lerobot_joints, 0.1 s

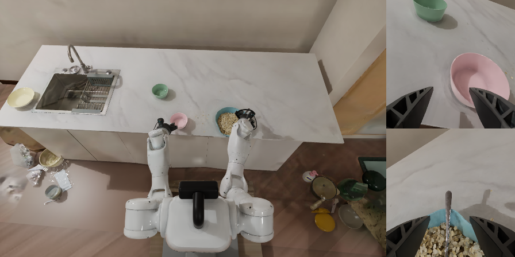R joints -54 -97 108 -70 20 35 -29, 671 -306 94, 78 -29 -55, -53 -77 -35, 50. L joints 68 -94 -96 -87 -12 56 4, 606 188 68, 77 -10 -63, 7 -97 25, 47. Camera -124 6 1239, 52 2 -86, 1 -100 -1
{"right_j1.pos": -54.1, "right_j2.pos": -96.7, "right_j3.pos": 107.6, "right_j4.pos": -69.8, "right_j5.pos": 20.5, "right_j6.pos": 34.6, "right_j7.pos": -29.1, "right_grip.pos": 66, "left_j1.pos": 67.6, "left_j2.pos": -93.6, "left_j3.pos": -96.3, "left_j4.pos": -87.5, "left_j5.pos": -12.2, "left_j6.pos": 56.5, "left_j7.pos": 4.3, "left_grip.pos": 61}

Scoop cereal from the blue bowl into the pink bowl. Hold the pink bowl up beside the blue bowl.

{"right_j1.pos": -51.1, "right_j2.pos": -96.2, "right_j3.pos": 108.4, "right_j4.pos": -65.9, "right_j5.pos": 20.6, "right_j6.pos": 34.2, "right_j7.pos": -30.1, "right_grip.pos": 65, "left_j1.pos": 65.6, "left_j2.pos": -92.9, "left_j3.pos": -95.9, "left_j4.pos": -85.3, "left_j5.pos": -13.6, "left_j6.pos": 57.2, "left_j7.pos": 5.5, "left_grip.pos": 60}
